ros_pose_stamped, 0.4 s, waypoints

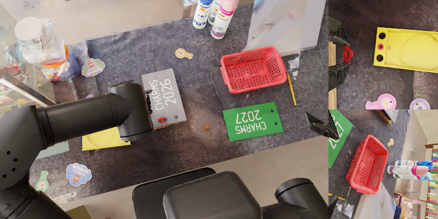R 269 -447 194, 77 30 -57, 37 -93 1, 95. L 364 92 58, 1 0 -100, 100 -2 1, 33. Camera 166 54 931, 25 -6 -97, -25 -97 0
right_pose: {position: {x: 0.2687, y: -0.4474, z: 0.1941}, orientation: {x: -0.868, y: -0.170, z: -0.458, w: 0.084}}
right_gripper: {position: 0.0946}
left_pose: {position: {x: 0.3644, y: 0.0920, z: 0.0577}, orientation: {x: 0.713, y: 0.702, z: 0.002, w: 0.002}}
left_gripper: {position: 0.0334}

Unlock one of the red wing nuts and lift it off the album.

left_pose: {position: {x: 0.3618, y: 0.0949, z: 0.0198}, orientation: {x: 0.712, y: 0.702, z: 0.000, w: -0.002}}
left_gripper: {position: 0.0228}
